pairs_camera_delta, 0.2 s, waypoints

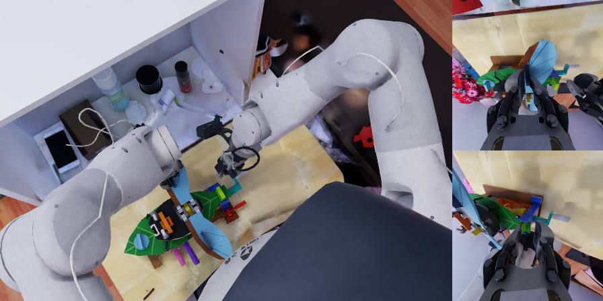R -8 63 1034, -34 50 80, 75 -36 55, 23. L -151 70 990, -1 27 96, 85 -50 15, 7. Camera 1150, 0 -30 -95

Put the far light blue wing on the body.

R: position x=+0 y=+0 z=+0 rotation rx=+0.0 ry=+0.1 rz=+0.0 grip=+1 | L: position x=+0 y=+0 z=+1 rotation rx=+0.4 ry=-0.2 rz=+0.1 grip=+17
